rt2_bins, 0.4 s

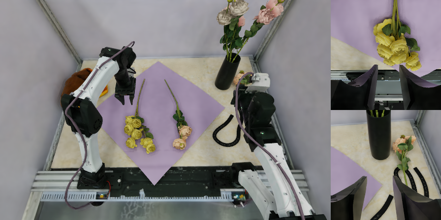R 313 -316 245, 97 -12 -20, -12 -99 0, 40. L 333 181 156, -2 1 -100, -1 -100 -1, 35. Camera -112 -20 851, 49 3 -87, 0 -100 -3

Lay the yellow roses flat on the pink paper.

1 128 128 128 128 128 128 135 128 128 128 128 128 128 153
